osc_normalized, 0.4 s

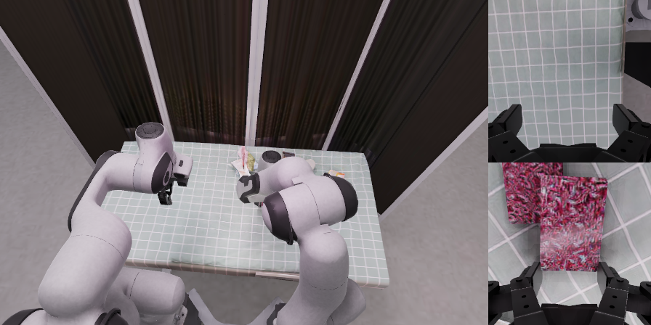R 482 -86 33, -1 2 -100, -88 47 1, 52. L 331 238 315, 2 0 -100, -100 3 -2, 85. Camera -143 -30 1227, 56 3 -83, 10 -99 3

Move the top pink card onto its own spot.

[-0.105, 0.209, -0.018, 0.000, 0.000, 0.000, -0.04, 0.000, 0.000, 0.000, 0.000, 0.000, 0.000, -1.00]
